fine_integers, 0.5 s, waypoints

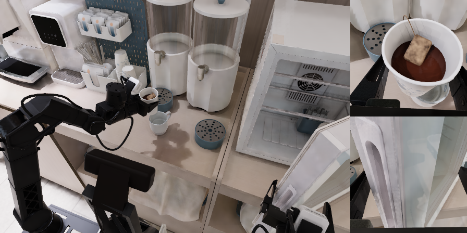R 206 -324 247, 99 -15 1, -15 -99 0, 101. L 465 161 162, 91 -29 -30, -31 -95 0, 61. Camera -83 -147 722, 64 24 -73, 35 -94 -1
20619,-32417,24685,21360,-1606,21475,10100,46508,16081,16181,23685,-3777,17312,6130

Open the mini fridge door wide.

16261,-36837,24679,21189,-2001,21170,10100,47036,10850,16092,23258,-4783,16871,5802
